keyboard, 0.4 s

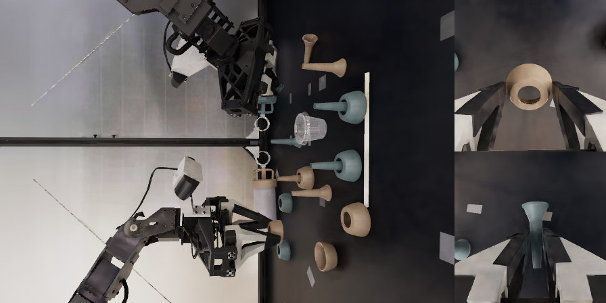R -530 154 100, -66 68 -31, -20 23 95, 9. L -484 136 -137, 1 100 -2, 94 -2 -34, 36. Camera 198, -99 14 -2, 14 99 0

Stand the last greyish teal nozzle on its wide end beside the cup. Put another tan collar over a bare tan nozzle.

R> d2 r2 s2 k8 e3 l6 x9 L> d36 r19 w32 e4 x11
